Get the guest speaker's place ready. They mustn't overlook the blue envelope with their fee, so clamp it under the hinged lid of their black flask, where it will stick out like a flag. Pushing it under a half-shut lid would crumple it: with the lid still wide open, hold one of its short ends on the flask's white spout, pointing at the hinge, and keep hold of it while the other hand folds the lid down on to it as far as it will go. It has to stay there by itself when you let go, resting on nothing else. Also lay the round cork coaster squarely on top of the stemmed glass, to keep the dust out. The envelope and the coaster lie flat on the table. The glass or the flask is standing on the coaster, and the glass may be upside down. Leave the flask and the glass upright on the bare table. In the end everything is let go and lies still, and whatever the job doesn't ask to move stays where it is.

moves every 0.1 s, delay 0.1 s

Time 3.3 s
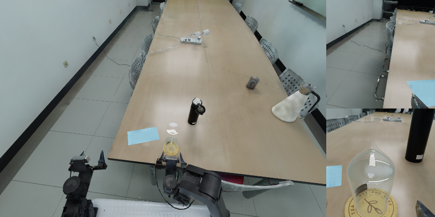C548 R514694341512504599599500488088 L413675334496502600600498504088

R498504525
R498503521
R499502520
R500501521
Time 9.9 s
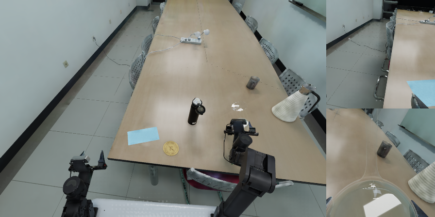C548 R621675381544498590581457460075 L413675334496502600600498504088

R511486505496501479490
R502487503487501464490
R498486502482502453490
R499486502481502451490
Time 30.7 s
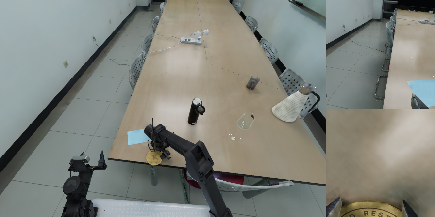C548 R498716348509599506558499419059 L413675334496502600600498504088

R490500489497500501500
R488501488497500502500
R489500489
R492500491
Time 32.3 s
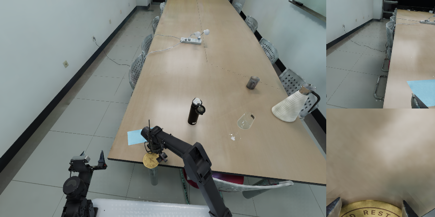C548 R493716344506600502558498418059 L413675334496502600600498504088

R501464498514501507500
R498469495519502510500
R496481494521503511505
R494484495522503511505
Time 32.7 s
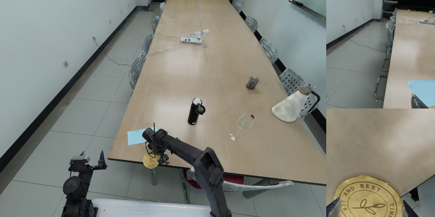C548 R494707339498599515557513419060 L413675334496502600600498504088

R494485496522504512508
R493485496522504513505
R494485497522504513507
R493484496522504513505
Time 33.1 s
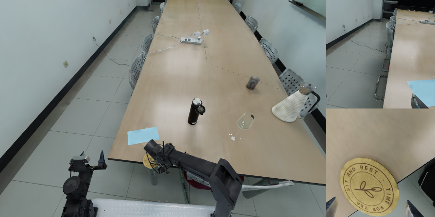C548 R492705333485592536552538424068 L413675334496502600600498504088

R493483496522505513507
R493483495523505514505
R494482496523506514507
R494481495522506514505
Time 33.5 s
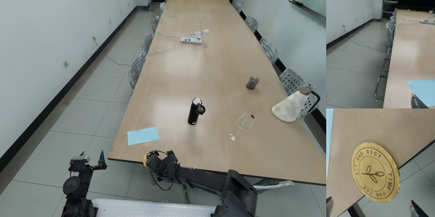C548 R490703327474579556544561434077 L413675334496502600600498504088

R494482496522506515507
R496484496522505515505
R496489497521505515505
R496491499521506515500
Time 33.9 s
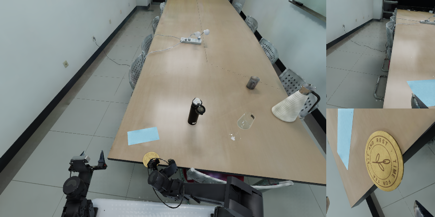C548 R488702323466560573532580449084 L413675334496502600600498504088

R498498502519506513500
R499503505517505512500
R500505506516505511500
R500505506515504511500
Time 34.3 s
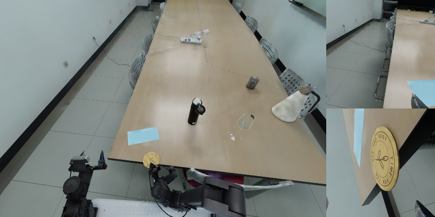C548 R487707321462541583521591465086 L413675334496502600600498504088

R500504508514504511500
R500503509513504510500
R500498508510504509500
R500492511507504507500
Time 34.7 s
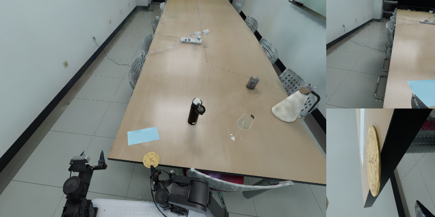C548 R486713322460526588513597478086 L413675334496502600600498504088

R499490513504504504500
R500493513503503502500
R500495511502502501500
R499496510502502501500
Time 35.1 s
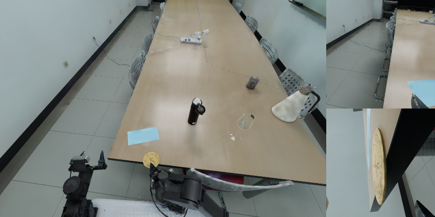C548 R485713325460521589509598481086 L413675334496502600600498504088

R499495511502502501500
R500496510502502501500
R501496507502502501500
R502495505502502501500
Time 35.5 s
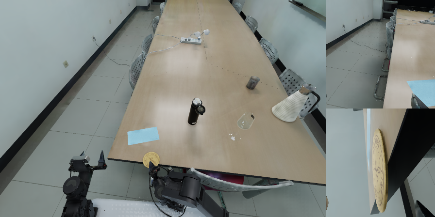C548 R484713328460521589509598481086 L413675334496502600600498504088

R503494504502502501500
R503494504502503501500
R503494504502503501500
R503494504502503501500
R503495503
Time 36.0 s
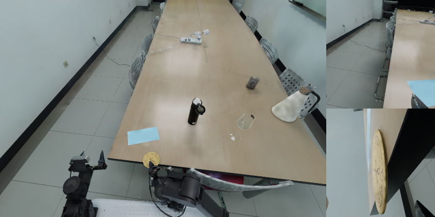C548 R484713328460520589509598482086 L413675334496502600600498504088

R502496502
R501497502
R500498501
hold
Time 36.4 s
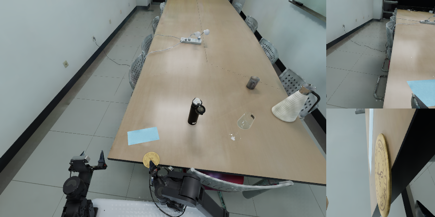C548 R484712329462519590508598483086 L413675334496502600600498504088

hold
hold
R499500501500500501475
R498500503500500501475
R498500503500500500460
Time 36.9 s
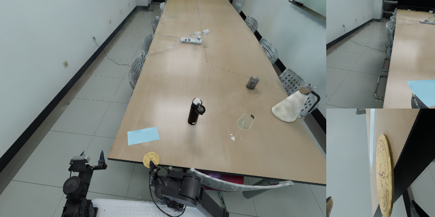C548 R484711329462519591507598483070 L413675334496502600600498504088

R499502501499499499460
R499503500499499499460
R499503499499499499466
R499502499500499500480
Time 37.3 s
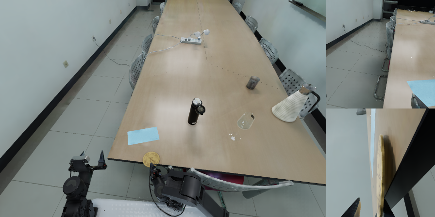C548 R484711330462519591507598483012 L413675334496502600600498504088

R499502499
hold
hold
hold
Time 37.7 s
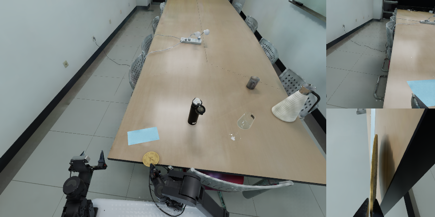C548 R484711329461519590507598483003 L413675334496502600600498504088

R500477500
R501453500
R512443503500503500498
R526453505500505497498
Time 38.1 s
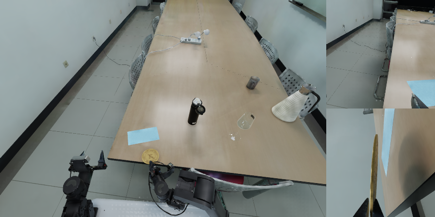C548 R484699330461517590505599484003 L413675334496502600600498504088

R536472507500508496498
R538484508500509497498
R538489508501508498498
R525492506501506499498
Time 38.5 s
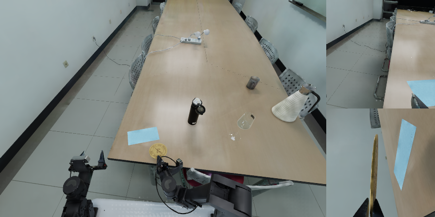C548 R496688332469517593505599484003 L413675334496502600600498504088

R525491506501506499498
R531491507501507499498
R538489509501508499498
R526493506501506499498
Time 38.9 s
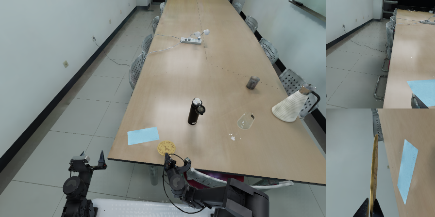C548 R507684334476515596504599485003 L413675334496502600600498504088

R525493505501505499498
R531491506501506499498
R537488508501508499498
R524494505500505499498
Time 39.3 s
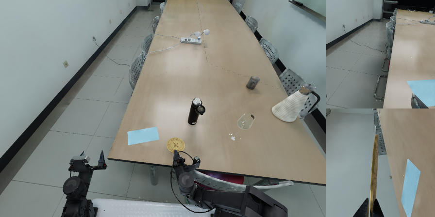C548 R519680336485513598502599487003 L413675334496502600600498504088

R524495505500505498498
R530492507501506498498
R536489508502507499498
R523494505501504499498
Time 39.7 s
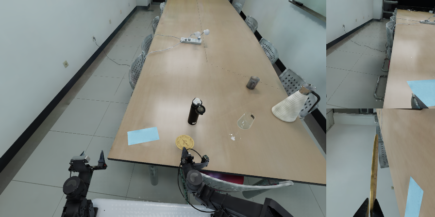C548 R530676338493512599502599488003 L413675334496502600600498504088

R523494505500504499498
R529491506500505499498
R536489507501507499498
R523494505500505498498
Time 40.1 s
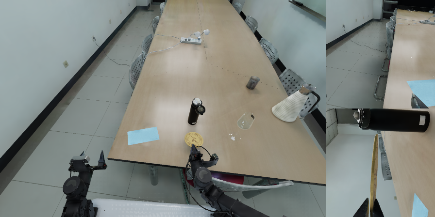C548 R541672341501510600500600490003 L413675334496502600600498504088

R522494505500504499498
R529491506500505499498
R535487508501507499498
R523491506501504499498
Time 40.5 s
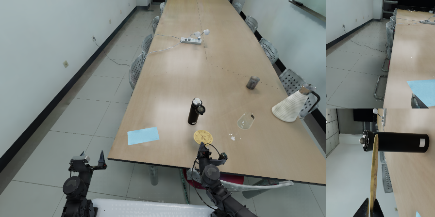C548 R553670342509509599501600491003 L413675334496502600600498504088

R522491505501503500498
R528488506502505500498
R534485508502507500498
R522488506501504500498
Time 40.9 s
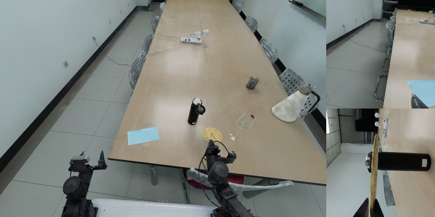C548 R564667344517508598500600492003 L413675334496502600600498504088

R522488506501503500498
R529488507502505499498
R535485508502507499498
R522487506502504500498
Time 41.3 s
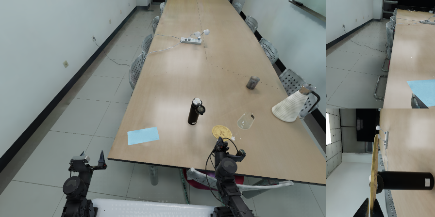C548 R575664346525508597500600492003 L413675334496502600600498504088

R522486506503503500498
R528486507503505500498
R535482508503507500498
R523484506503504500498
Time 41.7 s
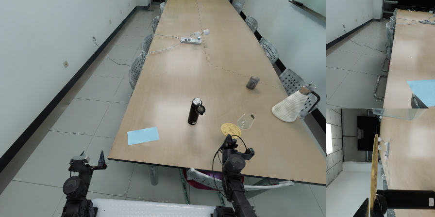C548 R586660348532507594499600493003 L413675334496502600600498504088

R523485506503504500498
R529485508503505500498
R536482510504507500498
R523485507504504500498
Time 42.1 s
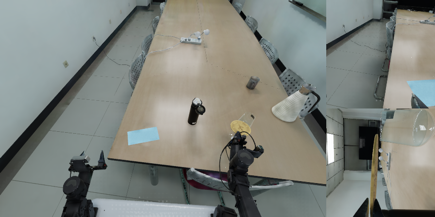C548 R597657351540506592499600495003 L413675334496502600600498504088

R520487513503502499498
R524488520503502499498
R528488522503504499498
R519488515504503499498
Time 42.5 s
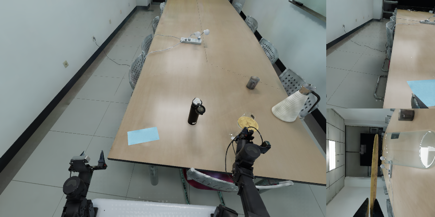C548 R607655356544505590498600496003 L413675334496502600600498504088

R513490515503501499498
R510492517
R508494517
R507494514
